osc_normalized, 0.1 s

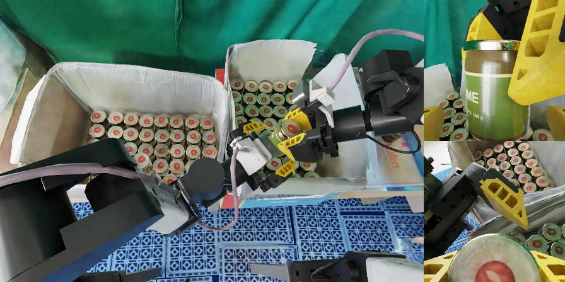R 263 -163 492, 14 79 -60, 94 -30 -17, 47. L 258 -148 461, 52 -85 5, -85 -52 -6, 84. Camera 53 5 888, 46 -5 -89, -5 -100 3

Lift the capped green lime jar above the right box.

[0.000, 0.000, 0.000, 0.000, 0.000, 0.000, 0.15, 0.000, 0.000, 0.000, 0.000, 0.000, 0.000, -0.31]
